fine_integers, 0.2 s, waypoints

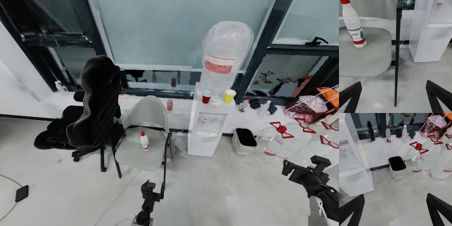R 419 -520 897, 82 -38 -43, -42 -91 0, 84. L 450 149 602, 92 -18 -34, -19 -98 0, 89. Base. Camera 160 61 1477, 73 0 -69, -1 -100 0
41907,-52023,89698,24192,-5260,15320,8450,45039,14887,60158,24714,-2357,17323,8928,0,0,0

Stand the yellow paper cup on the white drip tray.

41911,-52030,89702,24197,-5238,15341,8406,45038,14888,60153,24717,-2336,17335,8928,1001,-238,94
